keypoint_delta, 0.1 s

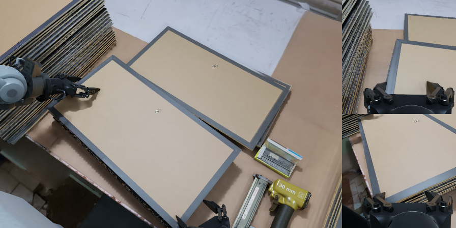R 56 722 97, -46 69 56, 86 18 48, 89. L -284 718 509, 47 70 55, 82 -10 -57, 89. Camera 823, 0 88 48, 100 0 0

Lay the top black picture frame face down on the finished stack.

R493501502500499499499500499 L503502494503498495504502497
